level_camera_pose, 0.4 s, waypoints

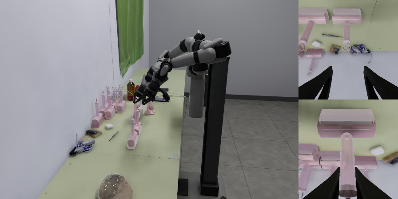R -97 670 1798, -50 86 9, -14 2 -99, 22. L -26 542 1452, -49 87 7, -15 0 -99, 49. Camera 825, 0 34 94, 100 0 0
R476668699450586509486502401022 L494636613451587507485500401049

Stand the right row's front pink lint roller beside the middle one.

R486667684451587507486500401011 L493635613451587507486500401050
